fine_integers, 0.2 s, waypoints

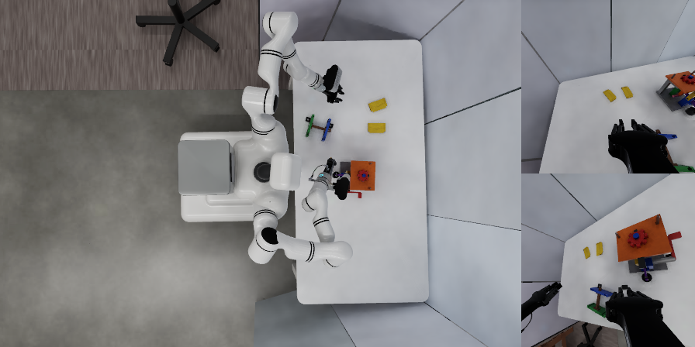R 287 44 131, 35 47 -81, -6 -85 -52, 13. L 324 322 154, 65 -18 -74, -28 -96 -1, 18. Camera -17 -50 2007, 0 3 -100, 100 -2 0
28692,4409,13091,-25697,2093,-4391,1297,32377,32185,15396,28181,-4003,10909,1824

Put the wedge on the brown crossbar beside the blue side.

28999,9310,13984,-25989,-2930,-4843,0,32020,32191,15068,28195,-3774,10760,1815
